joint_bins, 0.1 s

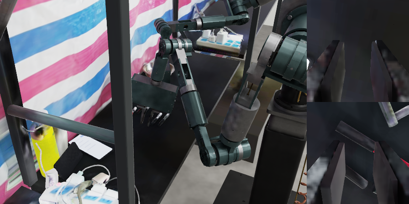R joints -34 102 36 -43 35 89 13, 515 -33 28, 4 -2 -100, 51 -86 4, 18. L joints -102 -95 131 -117 7 122 38, 429 261 107, 20 5 -98, -94 -26 -21, 17. Camera -53 1131 816, 39 -75 -54, -88 -47 1

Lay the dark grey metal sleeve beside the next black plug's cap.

129 125 131 130 128 127 147 63 128 128 128 128 128 128 128 54
